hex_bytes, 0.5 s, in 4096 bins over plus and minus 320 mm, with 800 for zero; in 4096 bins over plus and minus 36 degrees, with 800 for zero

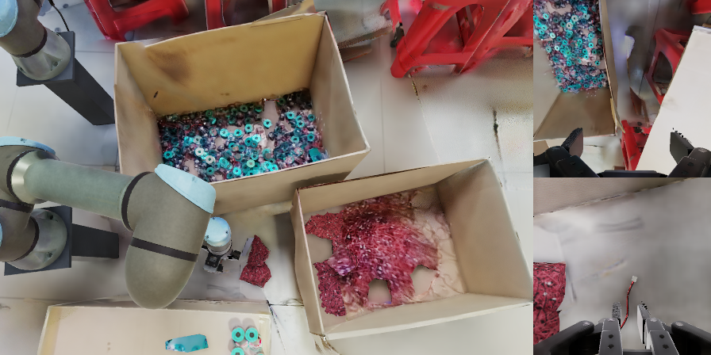R -156 1259 41, -6 98 -18, -95 0 30, 20. L -280 479 695, 48 87 4, -9 0 100, 88. Camera 1304, 0 97 25, 100 0 0

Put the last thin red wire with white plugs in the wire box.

7FC801881800800800C58800800800800800800000
